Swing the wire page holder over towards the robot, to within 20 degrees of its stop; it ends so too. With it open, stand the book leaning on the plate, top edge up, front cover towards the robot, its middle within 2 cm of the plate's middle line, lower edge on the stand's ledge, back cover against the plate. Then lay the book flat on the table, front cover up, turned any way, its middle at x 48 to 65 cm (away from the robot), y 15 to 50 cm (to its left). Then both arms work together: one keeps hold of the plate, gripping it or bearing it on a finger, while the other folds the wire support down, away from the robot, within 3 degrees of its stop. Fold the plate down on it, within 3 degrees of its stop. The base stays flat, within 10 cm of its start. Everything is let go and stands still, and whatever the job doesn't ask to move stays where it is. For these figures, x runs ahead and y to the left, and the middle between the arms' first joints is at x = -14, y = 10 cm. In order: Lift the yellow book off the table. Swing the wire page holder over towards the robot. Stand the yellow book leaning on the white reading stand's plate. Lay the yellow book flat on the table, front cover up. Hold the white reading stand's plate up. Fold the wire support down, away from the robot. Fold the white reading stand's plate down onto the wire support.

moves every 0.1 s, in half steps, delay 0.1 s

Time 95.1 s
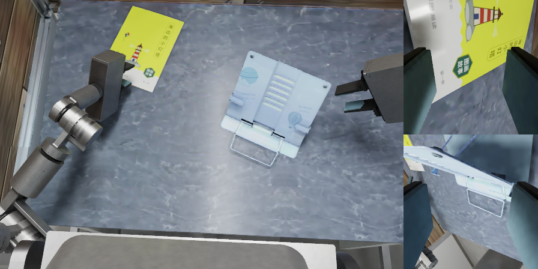C571 R581699340428568513556569454046e637667271 L456723369534568565526427564042e403693269

L770480392494558456500e574498487
L733458394497548459500e570496488
L648462426500528470500e546496490
L552484471499510489500e516500495
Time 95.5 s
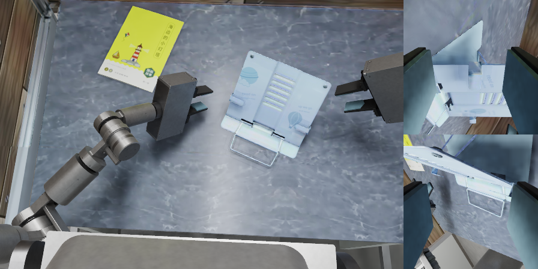C571 R581699340428568513556569454046e637667271 L507718349572554543525421555042e416692268

L506498494
hold
hold
hold
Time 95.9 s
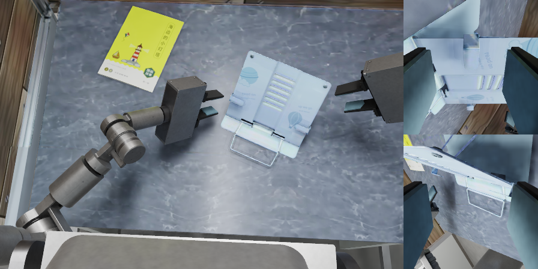C571 R581699340428568513556569454046e637667271 L510717346575552541525420555042e418692267

R502500501500500500495 L511506506
R502500501500500500495 L520512511
R500500500500500500493 L516510510e489492526
R500500500500500500493 L516510510500500500495e483492530
R500500500500500500493 L517514512500500500495
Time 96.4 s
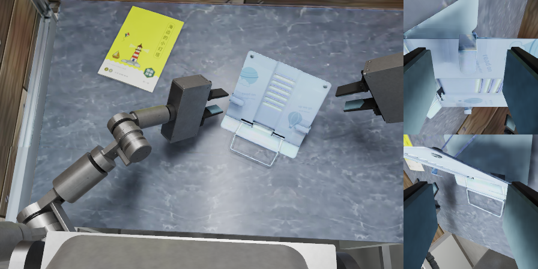C571 R581699340428568512556569454039e637667271 L514719348575552541525420555040e419691270

R500500500500500500493 L514510509500500500495
R500500500500500500493 L514510507500500500493
R500500500500500500493 L518512510500500500495e495488528
R500500500500500500493 L516510510e491486533
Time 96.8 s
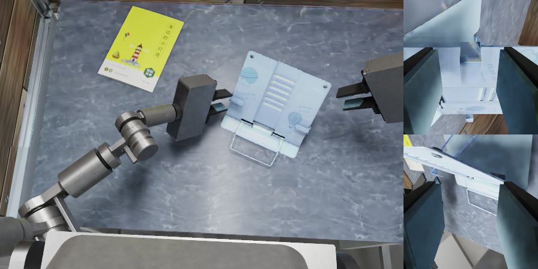C571 R581699340428568512556569454030e637667271 L517722350575552541524420556033e420689273

R500500500500500500493 L512512508
R500500500500500500493 L512508508
R500500500500500500493 L513506506
R500498500500500500493 L513508506e500490519
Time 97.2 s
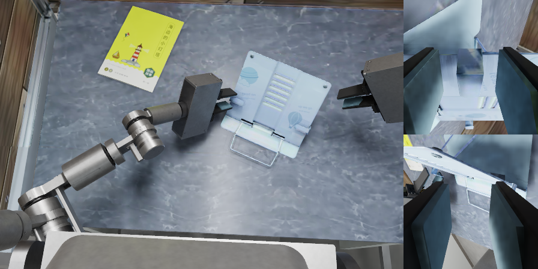C571 R581699340428568512556569454022e637667271 L520724352575552541525420555033e420687278

R500500500500500500493 L507506504e494490519
R500500500500500500493
R500500500500500500494
R500500500500500500495 L500500500500500500495
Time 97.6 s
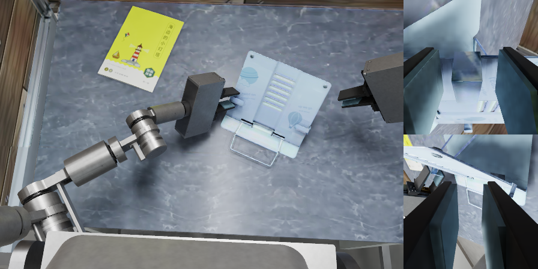C571 R581699340428568512556568454013e637667271 L521724353575552541525420555033e420686280

R500500500500500500495 L500500500500500500495
R500500500500500500495 L500500500500500500493
R500500500500500500495 L500500500500500500493
L500500500500500500493
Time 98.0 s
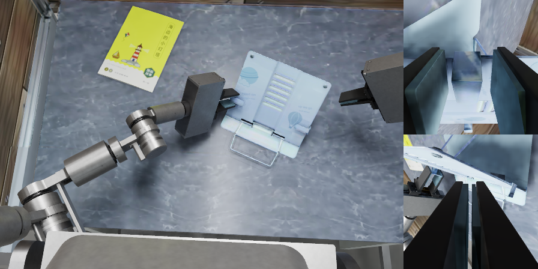C571 R581699340428568512556568454001e637667271 L521724353575552541525420555025e420686280

L500500500500500500493
L500500500500500500493
R500500500500500500506 L500500500500500500493
L500500500500500500493
